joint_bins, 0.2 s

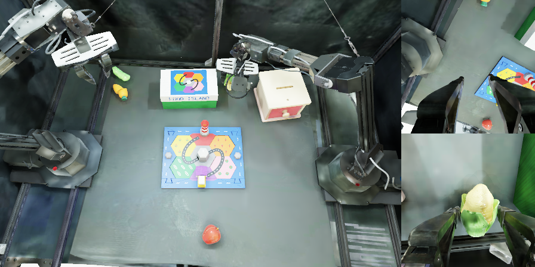R joints -44 36 -14 6 62 -136, 348 -72 28, 0 13 -99, -2 99 13, 47. L joints 48 -24 14 -1 100 -76, 157 314 281, 0 0 -100, 55 -83 0, 32. Camera -271 19 890, 41 1 -91, 5 -100 1

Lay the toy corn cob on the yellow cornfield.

128 125 126 128 133 128 186 128 128 128 128 128 128 139
